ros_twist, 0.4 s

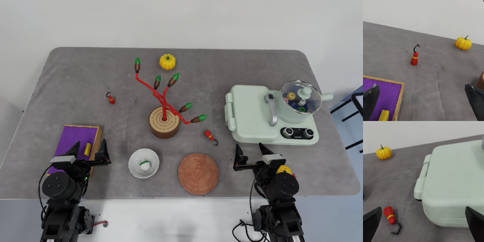R 238 -265 122, 95 19 -24, 13 -97 -22, 91. L 243 288 132, 98 -5 -19, -1 -98 22, 91. Camera 0 6 770, 46 -4 -89, -1 -100 4

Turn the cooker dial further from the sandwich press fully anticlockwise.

right_twist: {linear: {x: 0.023, y: -0.105, z: 0.010}, angular: {x: 0.02, y: 0.01, z: -0.02}}
right_gripper: {position: 0.052}
left_twist: {linear: {x: 0.000, y: 0.000, z: 0.000}, angular: {x: 0.00, y: 0.00, z: 0.00}}
left_gripper: {position: 0.091}
